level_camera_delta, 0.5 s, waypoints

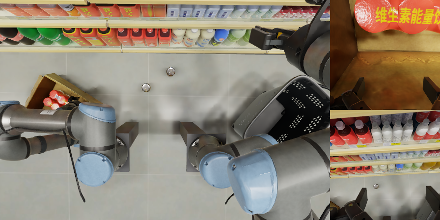R 250 473 142, 1 88 47, 100 0 -3, 88. L -511 1470 -31, 13 97 22, -86 0 51, 88. Camera 503, 2 100 -6, 100 -2 0

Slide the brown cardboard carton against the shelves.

L502496532501493500500
